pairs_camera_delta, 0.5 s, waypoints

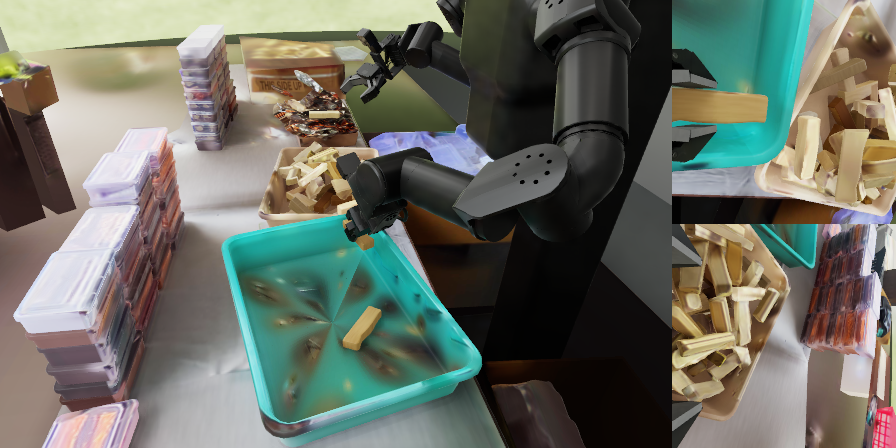R 39 -378 1336, -70 72 -4, -50 -45 74, 107. L 57 18 1025, -11 34 93, 89 -38 24, 34. Camera 688, 0 -84 -54

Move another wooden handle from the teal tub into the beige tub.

L: position x=-31 y=-166 z=+99 rotation rx=+1.1 ry=+0.7 rz=+1.7 grip=-18
